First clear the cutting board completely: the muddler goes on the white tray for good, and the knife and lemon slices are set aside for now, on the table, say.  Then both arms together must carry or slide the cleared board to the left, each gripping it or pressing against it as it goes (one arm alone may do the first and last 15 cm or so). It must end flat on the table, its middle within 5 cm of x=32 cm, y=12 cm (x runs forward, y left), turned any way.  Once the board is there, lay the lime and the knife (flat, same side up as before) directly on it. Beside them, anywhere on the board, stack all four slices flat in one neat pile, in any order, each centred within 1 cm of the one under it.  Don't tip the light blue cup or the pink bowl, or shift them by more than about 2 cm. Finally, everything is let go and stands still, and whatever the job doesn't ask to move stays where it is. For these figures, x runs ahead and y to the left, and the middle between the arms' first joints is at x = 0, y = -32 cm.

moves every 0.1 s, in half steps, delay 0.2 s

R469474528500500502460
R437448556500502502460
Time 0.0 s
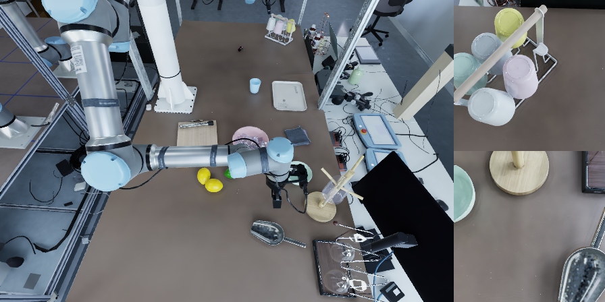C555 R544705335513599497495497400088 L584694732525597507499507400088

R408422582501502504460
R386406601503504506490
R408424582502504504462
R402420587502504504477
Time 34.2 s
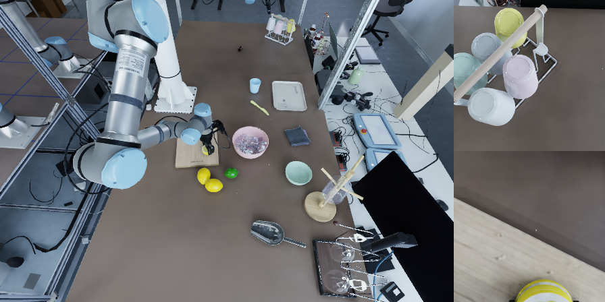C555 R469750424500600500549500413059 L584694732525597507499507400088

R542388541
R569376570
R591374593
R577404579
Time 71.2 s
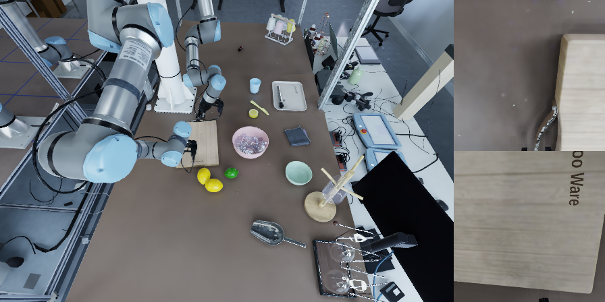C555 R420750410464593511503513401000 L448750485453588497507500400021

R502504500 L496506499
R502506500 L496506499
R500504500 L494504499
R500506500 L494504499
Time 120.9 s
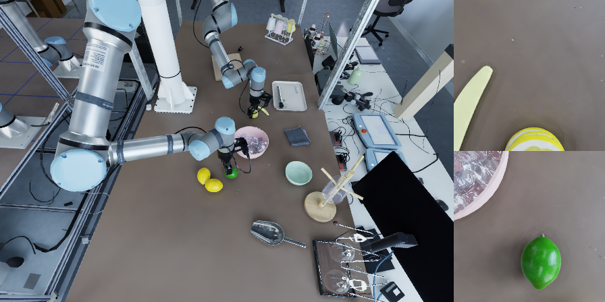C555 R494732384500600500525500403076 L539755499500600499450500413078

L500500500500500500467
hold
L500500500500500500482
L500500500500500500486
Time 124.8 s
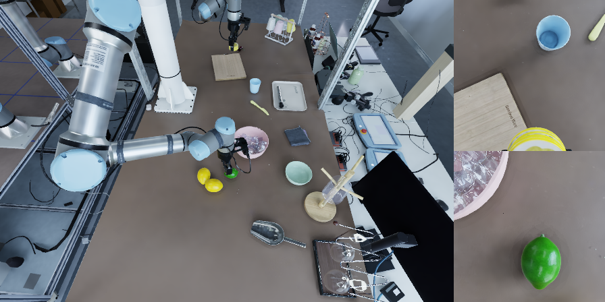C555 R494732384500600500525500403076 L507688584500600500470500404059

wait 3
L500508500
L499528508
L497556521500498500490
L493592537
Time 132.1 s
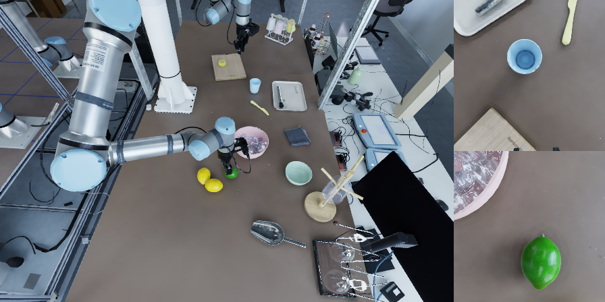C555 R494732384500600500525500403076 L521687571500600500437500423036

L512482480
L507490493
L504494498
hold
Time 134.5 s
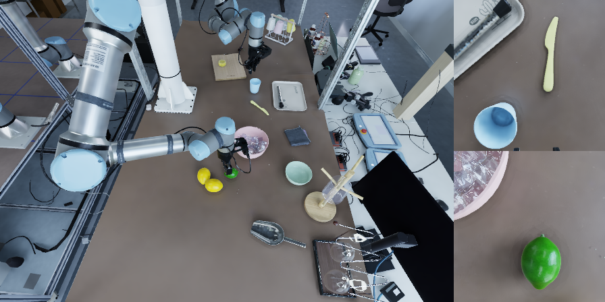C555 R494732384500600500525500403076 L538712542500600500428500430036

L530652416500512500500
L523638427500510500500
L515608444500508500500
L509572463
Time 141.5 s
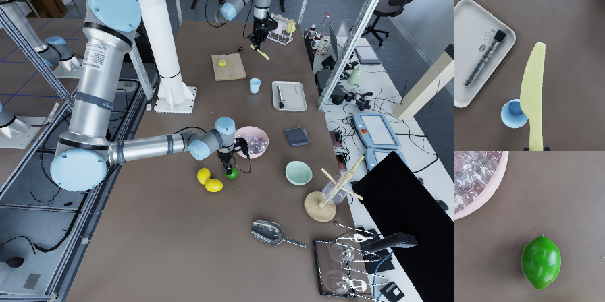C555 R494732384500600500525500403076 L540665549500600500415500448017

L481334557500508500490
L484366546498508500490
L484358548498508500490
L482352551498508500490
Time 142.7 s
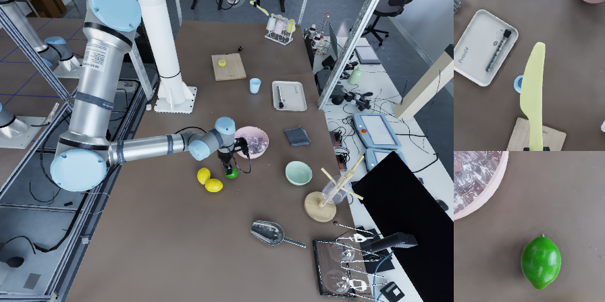C555 R494732384500600500525500403076 L535619565500600500411500455017

L498496502
hold
hold
hold
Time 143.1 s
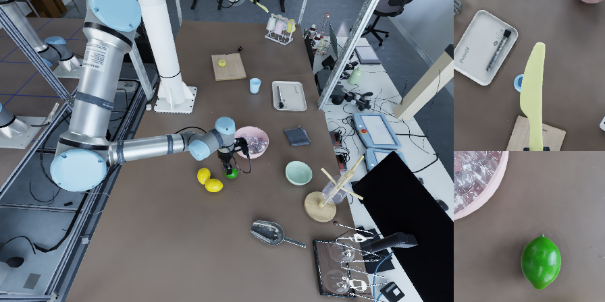C555 R494732384500600500525500403076 L535617566500600500410500456017

L500504498
L502504498
L500504498
L500504500
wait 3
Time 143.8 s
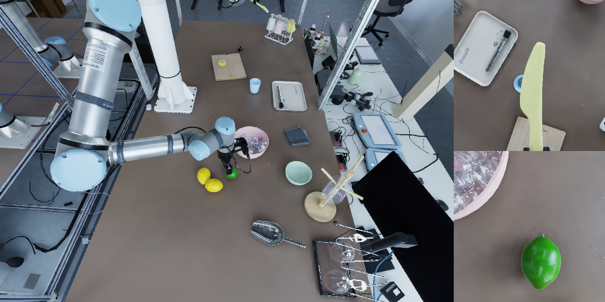C555 R494732384500600500525500403076 L535617565500600500410500456017

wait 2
L504506501
L511524505
L524552511500504500490
L537590518500506500490
L548628528502508500490
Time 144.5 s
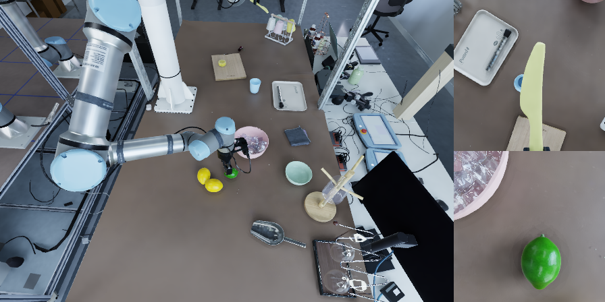C555 R494732384500600500525500403076 L535618566500600500410500456017

L555668539502510500490
L559704553502512500490
L555736570502514500490
L540690557502512500490
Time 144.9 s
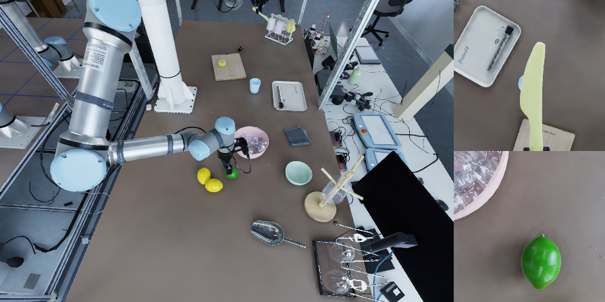C555 R494732384500600500525500403076 L541635569500600501409500459017

L531708571502512500490
L517726587500514500490
L504756610500516500490
L498706593500514500490
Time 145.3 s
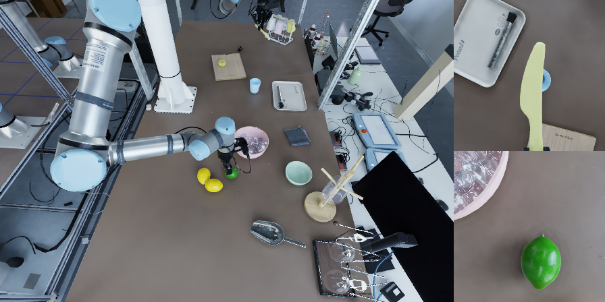C555 R494732384500600500525500403076 L547661577500600501407500464017

L484720609500514500490
L466726625500514500490
L469678603500512500490
L451690623500514500490
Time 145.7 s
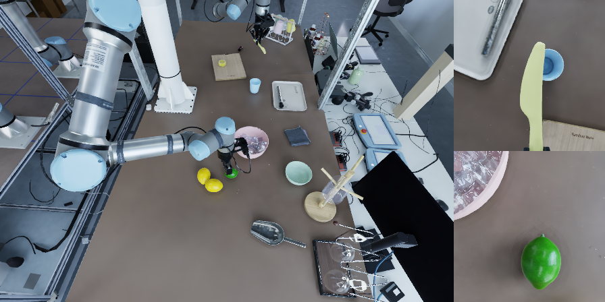C555 R494732384500600500525500403076 L546688590500600502405500470017

L433694642500514500490
L414702664498516500490
L426658632498512500490
L415648642498512500490
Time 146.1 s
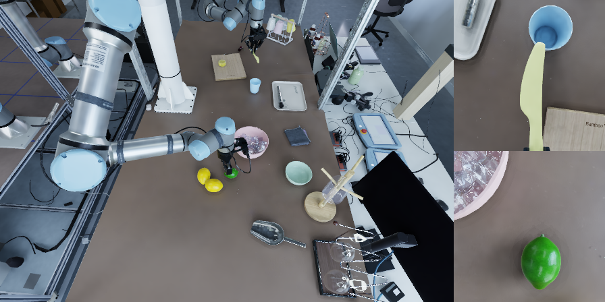C555 R494732384500600500525500403076 L540712606500600502403500475017

L408634647498512500490
L397628656498512500490
L391616661498512500490
L394598653498512500490
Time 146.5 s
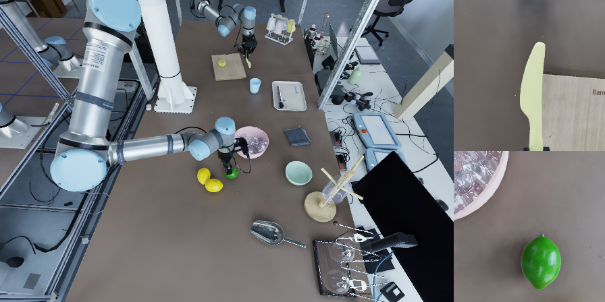C555 R494732384500600500525500403076 L530731623500600501402500481017

L404578635498510500490
L419556611498508500490
L442538580498506500490
L462522551
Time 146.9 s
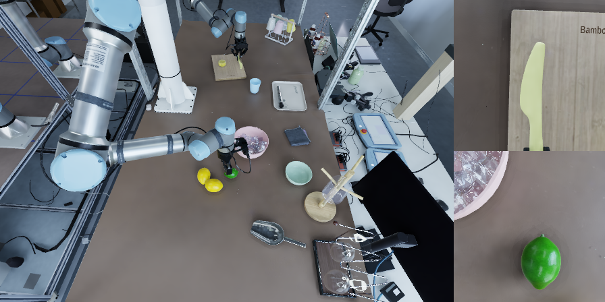C555 R494732384500600500525500403076 L519741639499600500401499485017

L479512529
L490506513
L495502505
hold
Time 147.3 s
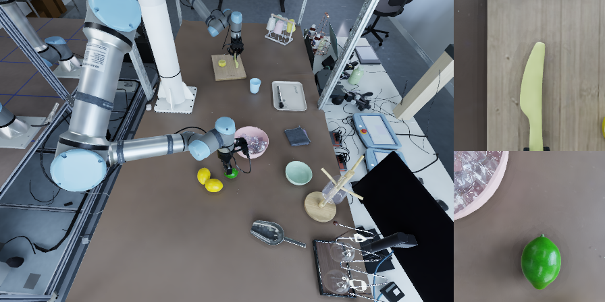C555 R494732384500600500525500403076 L513745647499600500401499487017

hold
hold
L501498496
L502498498
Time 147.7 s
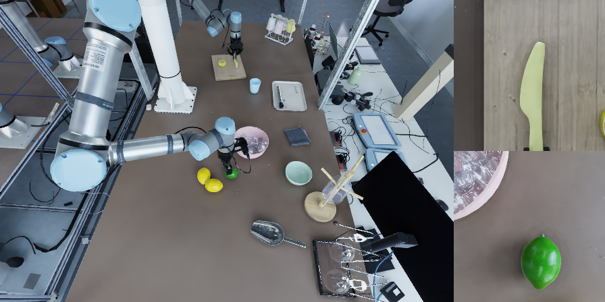C555 R494732384500600500525500403076 L512745647499600500401499487017

L502498498
L502498498
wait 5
L500512500
L500524500
L500526500
L498524500
L498518500
L498512500500500500520
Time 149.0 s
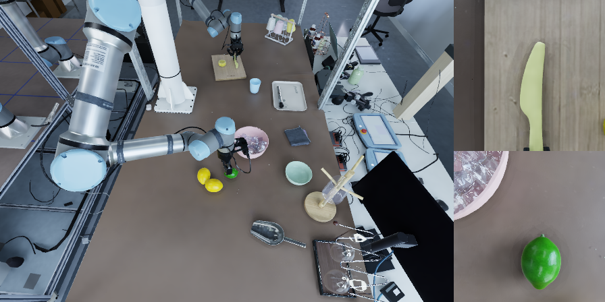C555 R494732384500600500525500403076 L513747647499600499401499487017

L498508500500500500520
L498506500500500500520
L500504500500500500520
L500474500500500500512
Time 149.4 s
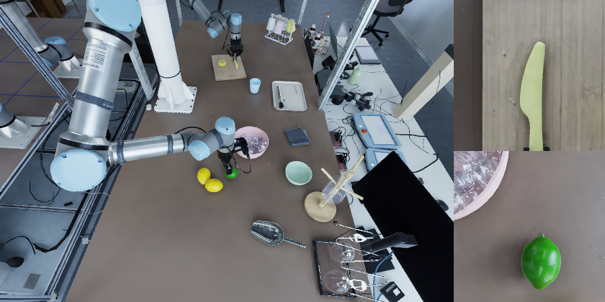C555 R494732384500600500525500403076 L513748647499600499401499487021

L500442500
L500402530
L502372562
L501366603
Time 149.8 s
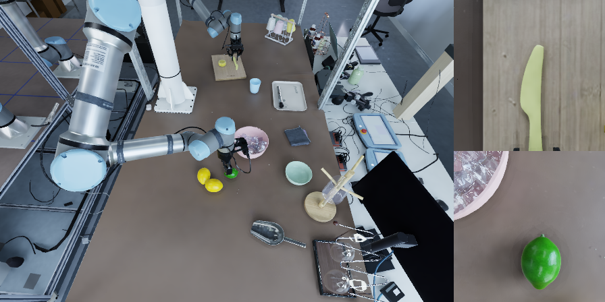C555 R494732384500600500525500403076 L513744647500600499401499487037

L503368633
L500402611
L499406621
L500408629
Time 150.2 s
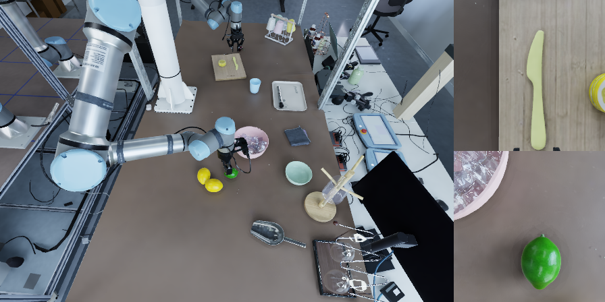C555 R494732384500600500525500403076 L513731657500600499401499487037

L501426603
L499446575
L498468545
L499482522
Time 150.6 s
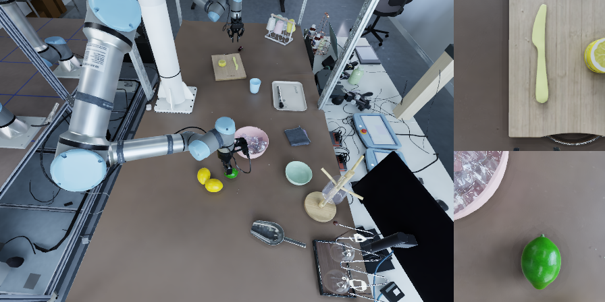C555 R494732384500600500525500403076 L514721672500600500401499487037

L497490510
L499494506
L498496502
hold
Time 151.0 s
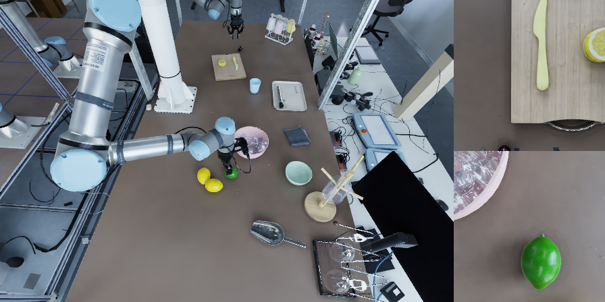C555 R494732384500600500525500403076 L514718676500600499401499487037

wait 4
R510522501500502500500
R531570504500506500500
R550618510500510500500
R554630511500512500500
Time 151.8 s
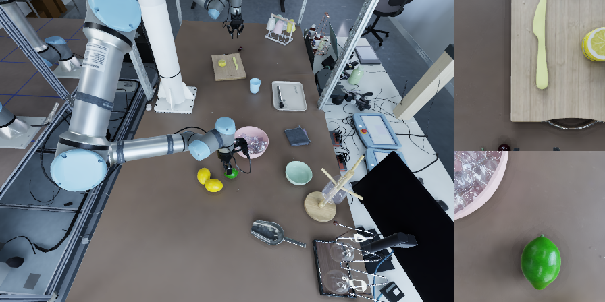C555 R495734384500600500525500403076 L513717676499600499401499487037

R544606511500510500500
R529570508500506500500
R515540506
R506520503
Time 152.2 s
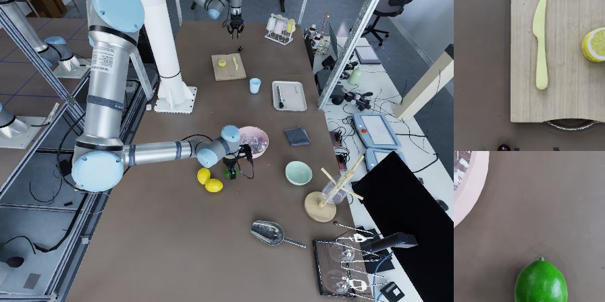C555 R501747385500600500520500402076 L513717676499600499401499487037

R502510502
R502504502
hold
hold
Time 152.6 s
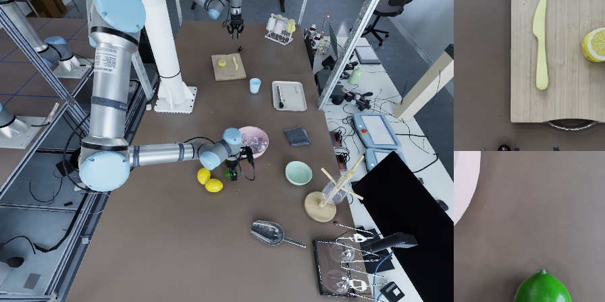C555 R502750386500600500520500402076 L513717676500600499401499487037

hold
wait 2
R498500500500500500460
R500500500500500500460
R500500500500500500460
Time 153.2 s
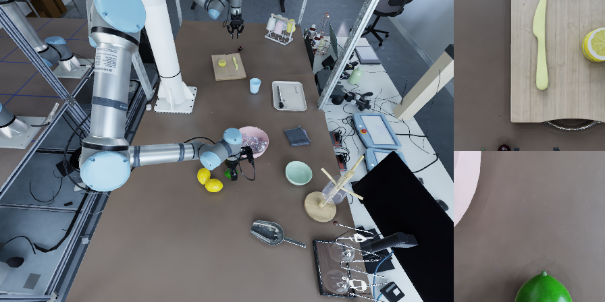C555 R502750386500600500520500402076 L513717676499600499401499487037

hold
R500500500500500500460
R500500500500500500460
R500452500500500500460
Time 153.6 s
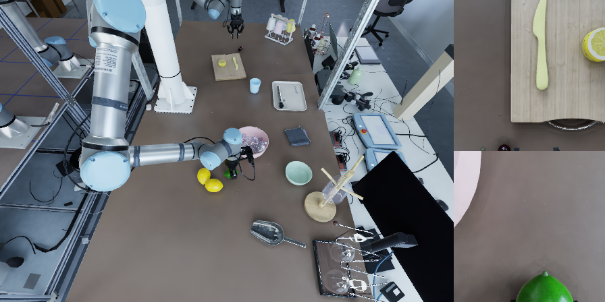C555 R502750386500600500520500402056 L513717676500600499401499487037

R500404500500500500460
R499366526500494500490
R497342555500488500490
R496334581500482500490
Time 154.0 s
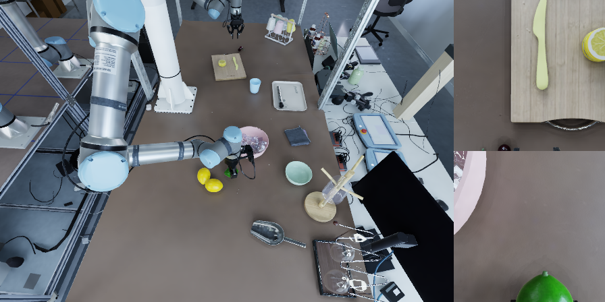C555 R502744386500600500520500402056 L513717676500600499401499487037

R497370571500484500490
R496370579500482500490
R497366587502480500490
R498354599502478500490
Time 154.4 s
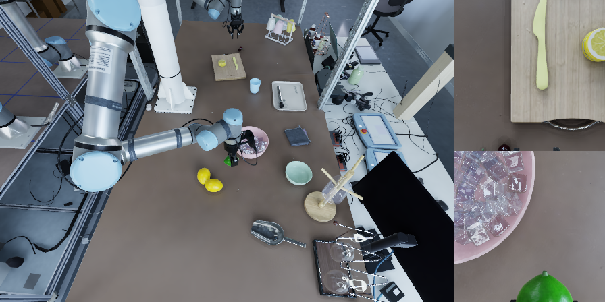C555 R501726395500600500527500404056 L513717676500600499401499487037

R498384579502482500490
R497376585500480500490
R497370589500480500490
R497356599500478500490
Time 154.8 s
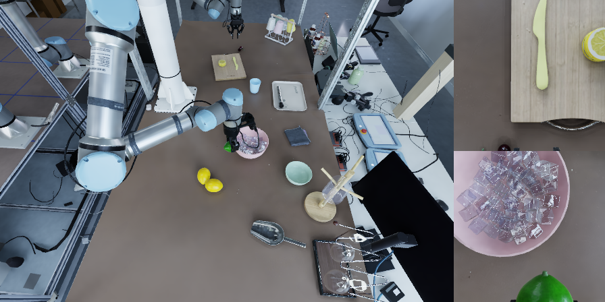C555 R501710405500600500535500406056 L513717676500600499401499487037

R498384579500482500490
R496376583500480500490
R497370587500480500490
R497356599500476500490
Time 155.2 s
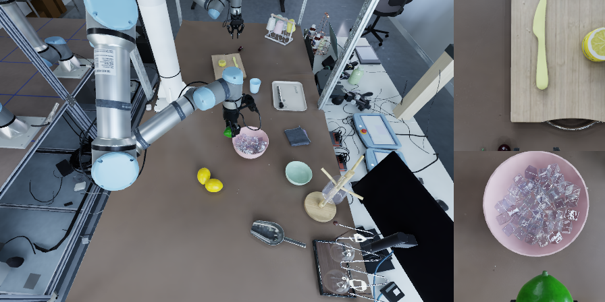C555 R501695416500600500542500409056 L513717676499600499401499487037

R498384579500482500490
R496376583500480500490
R497370587502480500490
R497356599502478500490
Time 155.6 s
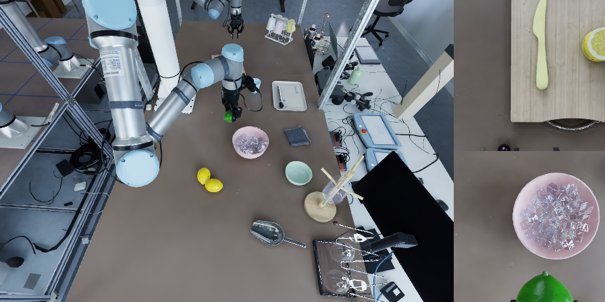C555 R500680427500600500550500413056 L513717676499600499401499487037

R498384579502482500490
R497376585500480500490
R497370589500480498490
R497356599500476498490
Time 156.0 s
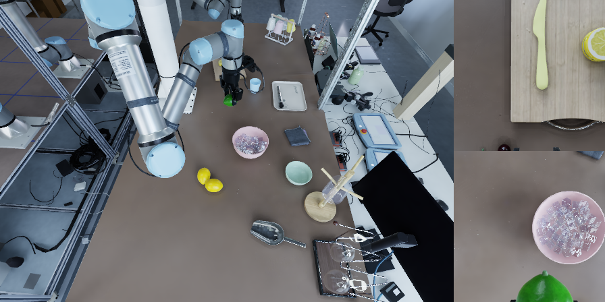C555 R500665437499600500557500418056 L513717676499600499401499487037

R496384579500482498490
R496376583500480500490
R495370589500480500490
R497396571500484500490
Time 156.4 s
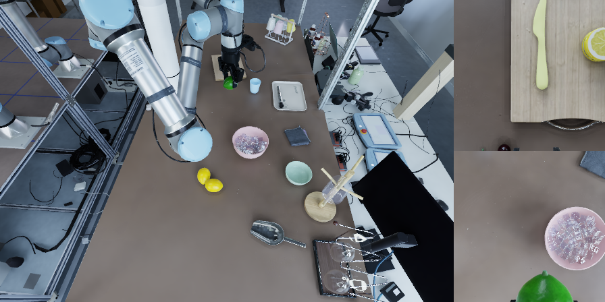C555 R500650448500600500564500423056 L513717676499600499401499487037

R498424551500488500490
R500454530500494500490
R500476514
R501488508
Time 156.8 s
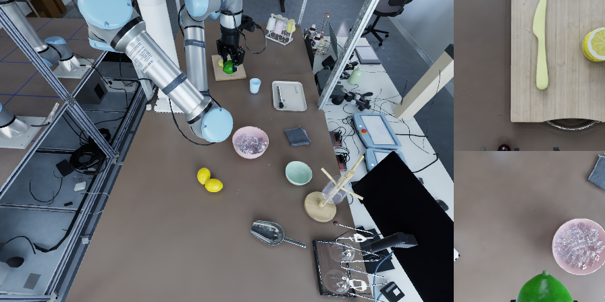C555 R499639455500600500569500427056 L513717676499600499401499487037

R502494504
R502496502
hold
hold
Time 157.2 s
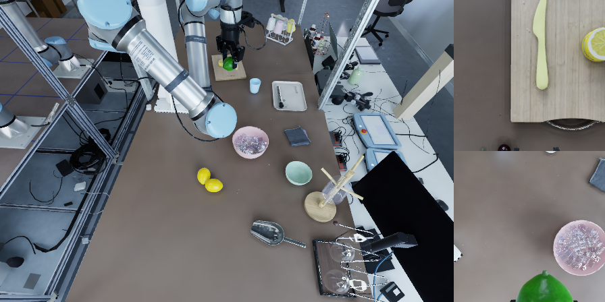C555 R499637457500600500569500428056 L513717676499600499401499487037

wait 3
R502504502
R514508512500496500490
R528514531500492500490
R547522554498488502490
R569534582496484502490
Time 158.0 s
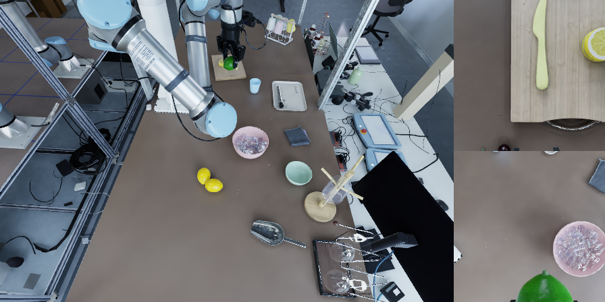C555 R501637457500600500569500428056 L513717676499600499401499487037

R586544608496480502490
R602558634494476503490
R611574659494470503490
R616590683494466503490
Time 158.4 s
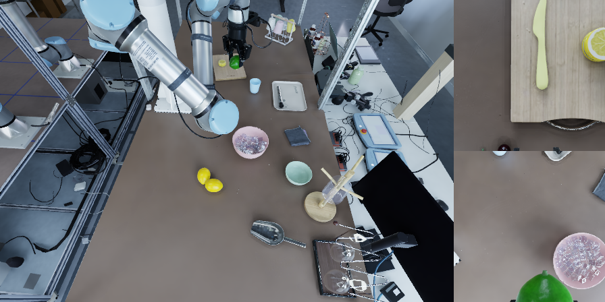C555 R509641467499600499574500433056 L513717676499600499401499487037

R617608705494464503490
R587588664496472501490
R583600679496470501490
R575616696496468501490
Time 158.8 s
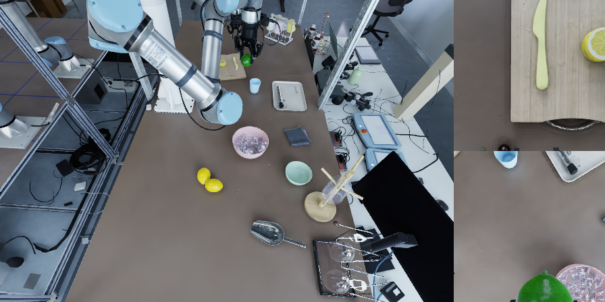C555 R523652489498600496582499443056 L513717676499600499401499487037

R571638727496462501490
R552614685498470502490
R540630703498466502490
R526644717500464502490
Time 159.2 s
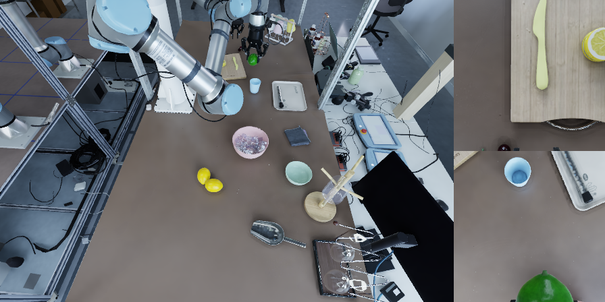C555 R533666511499600494589498455056 L513717676499600499401499487037

R516616675500472500490
R503634695500468500490
R484648710500466500490
R481620670500472500490
